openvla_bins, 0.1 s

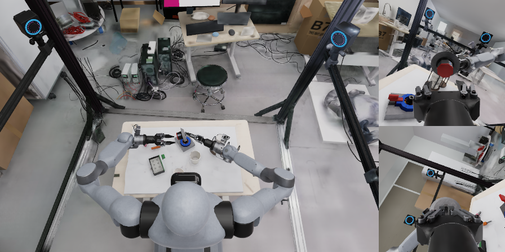R -13 48 1405, -89 -40 21, 13 22 97, 10. L -103 87 1421, 98 1 20, 16 51 -85, 66. Camera 1459, 0 -54 -84

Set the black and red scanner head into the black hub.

126 125 127 125 121 134 0 127 124 126 130 141 106 186
